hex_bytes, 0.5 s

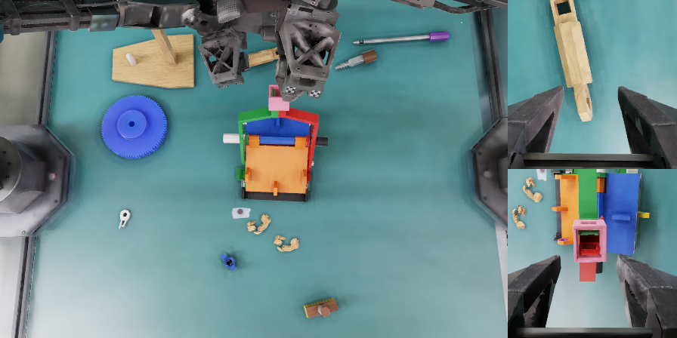R 20 566 253, -25 93 -27, 2 28 96, 42. L -52 733 377, 34 94 8, 8 6 -99, 38. Camera 792, -4 97 22, 100 5 0

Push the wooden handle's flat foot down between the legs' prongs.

8008008008008008006D384F79A86184986564A7D0
